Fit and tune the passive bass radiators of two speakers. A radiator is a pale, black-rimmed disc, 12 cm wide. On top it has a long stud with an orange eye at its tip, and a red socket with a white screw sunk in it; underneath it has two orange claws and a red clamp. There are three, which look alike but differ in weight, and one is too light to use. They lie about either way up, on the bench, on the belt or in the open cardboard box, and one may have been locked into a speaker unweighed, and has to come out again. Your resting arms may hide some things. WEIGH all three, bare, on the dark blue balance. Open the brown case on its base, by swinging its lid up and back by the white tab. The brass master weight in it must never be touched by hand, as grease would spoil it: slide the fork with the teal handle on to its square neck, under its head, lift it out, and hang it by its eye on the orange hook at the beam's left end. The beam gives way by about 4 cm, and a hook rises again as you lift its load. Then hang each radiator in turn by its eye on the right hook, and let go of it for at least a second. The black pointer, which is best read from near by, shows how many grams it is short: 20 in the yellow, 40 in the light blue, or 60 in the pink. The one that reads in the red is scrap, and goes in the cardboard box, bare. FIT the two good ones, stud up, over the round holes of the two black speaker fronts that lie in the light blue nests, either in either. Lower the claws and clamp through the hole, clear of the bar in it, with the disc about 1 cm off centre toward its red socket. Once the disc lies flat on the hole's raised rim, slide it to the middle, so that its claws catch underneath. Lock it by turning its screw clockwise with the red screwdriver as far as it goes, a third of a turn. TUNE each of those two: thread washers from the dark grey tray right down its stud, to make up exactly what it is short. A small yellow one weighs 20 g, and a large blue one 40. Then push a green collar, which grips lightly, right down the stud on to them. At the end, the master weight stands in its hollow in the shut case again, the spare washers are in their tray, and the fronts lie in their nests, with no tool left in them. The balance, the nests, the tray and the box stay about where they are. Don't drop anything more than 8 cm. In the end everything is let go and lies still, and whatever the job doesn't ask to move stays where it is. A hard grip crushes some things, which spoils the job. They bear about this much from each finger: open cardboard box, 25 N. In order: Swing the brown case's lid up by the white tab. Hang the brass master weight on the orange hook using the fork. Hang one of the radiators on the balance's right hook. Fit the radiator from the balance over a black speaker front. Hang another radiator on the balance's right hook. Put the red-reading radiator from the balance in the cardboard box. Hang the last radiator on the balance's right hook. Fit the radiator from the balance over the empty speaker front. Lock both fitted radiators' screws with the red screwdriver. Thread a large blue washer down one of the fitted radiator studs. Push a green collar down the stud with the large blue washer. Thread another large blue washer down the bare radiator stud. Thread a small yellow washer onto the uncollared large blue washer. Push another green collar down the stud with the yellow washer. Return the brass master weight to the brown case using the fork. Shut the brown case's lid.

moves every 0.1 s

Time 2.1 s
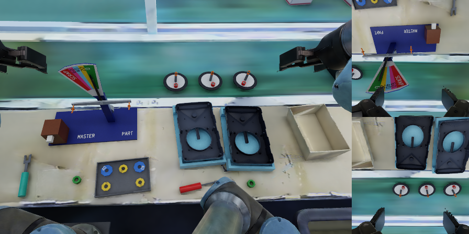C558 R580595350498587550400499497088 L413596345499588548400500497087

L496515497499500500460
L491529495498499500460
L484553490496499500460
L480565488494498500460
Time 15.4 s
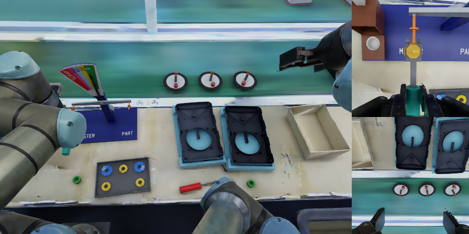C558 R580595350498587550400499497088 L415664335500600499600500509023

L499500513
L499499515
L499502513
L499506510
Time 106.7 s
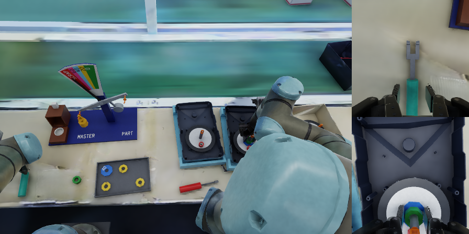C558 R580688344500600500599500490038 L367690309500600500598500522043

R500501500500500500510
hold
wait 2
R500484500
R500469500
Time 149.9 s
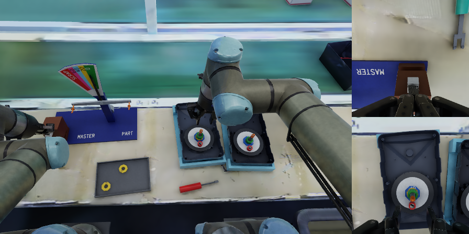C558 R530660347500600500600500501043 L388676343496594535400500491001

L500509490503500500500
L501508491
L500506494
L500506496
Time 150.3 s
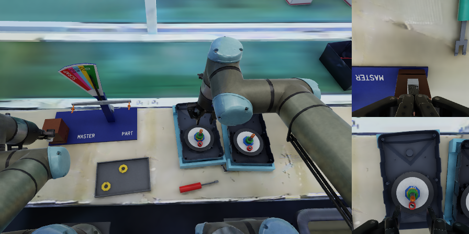C558 R530660347500600500600500501043 L388678340496593537400500491001

L500504498
L500502499
hold
hold
hold
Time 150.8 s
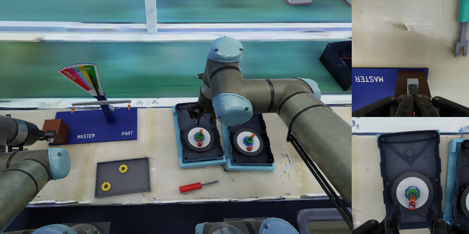C558 R530660347500600500600500501043 L388679340496593537400500491001

L500491496501500500540
L501482492501500500540
L501468487501500500540
L501463485500500500540
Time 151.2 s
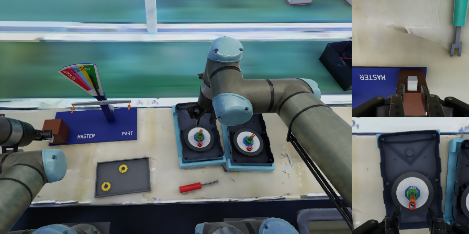C558 R530660347500600500600500501043 L388672336496593537400500491036

L501464487500500500531
L501472489500500500518
L500485495500500500505
L500493498
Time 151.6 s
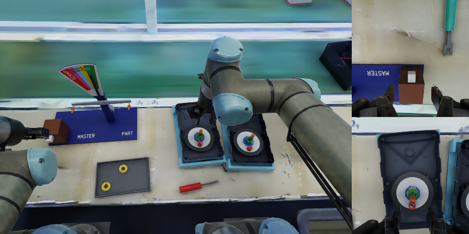C558 R530660347500600500600500501043 L389663333496593537400500491060

hold
hold
hold
hold
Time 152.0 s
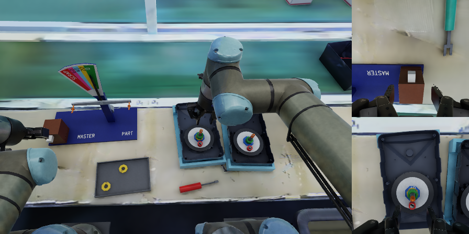C558 R530660347500600500600500501043 L389663333496593537400500490060

hold
hold
hold
hold
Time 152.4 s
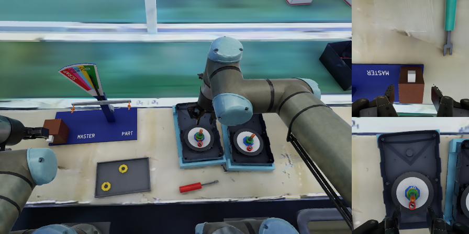C558 R530660347500600500600500501043 L389663333496593537400500491060

hold
hold
hold
hold
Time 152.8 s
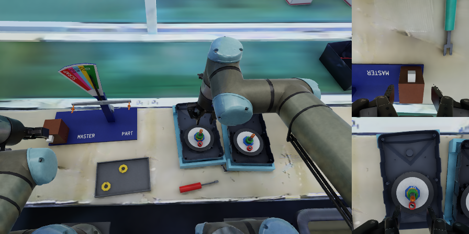C558 R530660347500600500600500501043 L389663333496593537400500491060

done
